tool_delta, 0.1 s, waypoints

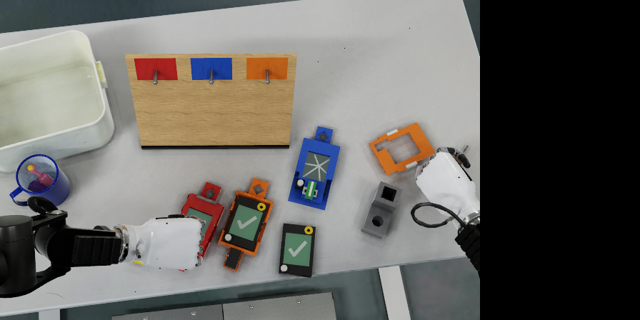R 379 1107 380, 20 94 28, -80 -1 61, 31, tips -64 120 175, -73 172 192, -67 123 143, -86 121 132, -107 126 124. L -106 1066 226, -1 100 1, 100 1 -6, 0, tips 30 124 189, 33 162 198, 40 128 150, 61 130 141, 81 136 135. Camera 1117, 0 94 35, 100 0 0

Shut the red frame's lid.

R500499500499501500505t500501500i500499500 L496500512500500500500i500500500r500500500
